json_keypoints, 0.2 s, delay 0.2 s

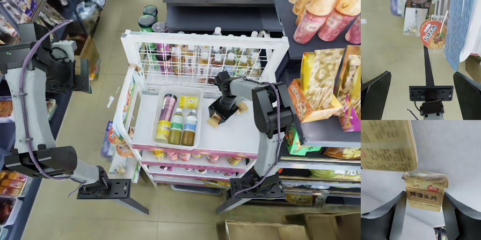R 327 -173 19, 4 5 -100, -73 -68 -7, 49. L 274 352 331, 48 0 -88, -2 -100 -1, 87. Camera -158 -13 898, 48 1 -88, 0 -100 -2
{"right": {"points": [321.9, -179.0, 138.7, 352.5, -149.7, 21.3, 302.0, -196.6, 16.7]}, "left": {"points": [216.9, 352.1, 436.4, 273.4, 298.2, 330.7, 275.3, 405.2, 331.4]}}

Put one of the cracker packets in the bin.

{"right": {"points": [306.2, -183.4, 179.6, 330.8, -157.3, 60.8, 289.3, -205.2, 58.6]}, "left": {"points": [216.7, 352.0, 436.5, 273.2, 298.2, 330.8, 275.1, 405.2, 331.4]}}
